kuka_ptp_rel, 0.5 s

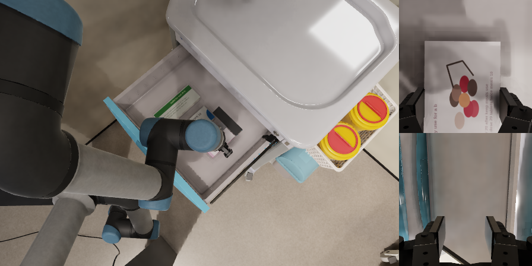R joints -136 40 73 -162 122 59, 274 22 -367, 77 1 64, -64 0 77, 36. L joints -230 -39 109 -170 -79 -50, 528 -91 -153, 25 1 -97, 2 -100 0, 59. Camera 350 -197 755, 16 17 -97, 73 -68 0

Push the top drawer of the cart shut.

R: GRIP(35.8)
L: PTP_REL {A1 0.06, A2 0.18, A3 -0.15, A4 0.22, A5 -0.17, A6 0.43}
L: GRIP(75.8)
